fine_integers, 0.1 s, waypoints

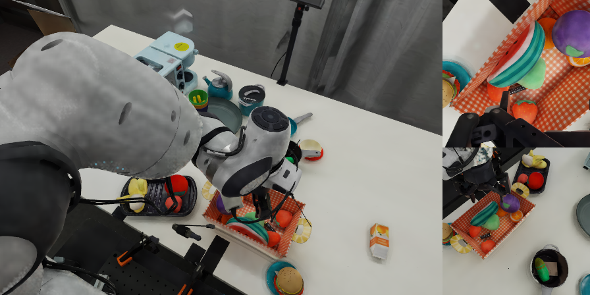R 414 -176 174, 2 1 -100, 75 67 2, 86. Camera 72 -255 871, 53 28 -80, 47 -89 0
41390,-17629,17353,12799,28562,183,8646

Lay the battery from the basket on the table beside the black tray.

42064,-22870,16450,7993,30363,-35,8682
